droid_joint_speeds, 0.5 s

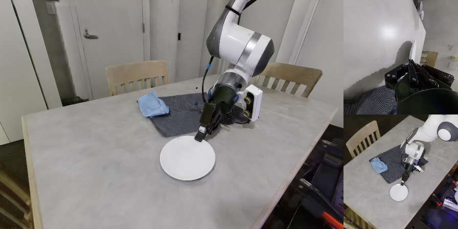R joints 7 30 -5 -131 72 118 -71, 433 191 41, -15 81 -57, -9 56 82, 4. Camera 201 509 310, 66 -59 -46, -65 -76 4

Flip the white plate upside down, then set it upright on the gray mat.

[0.37, -0.74, -0.08, -0.18, -1.20, 0.54, 1.41, 1.00]
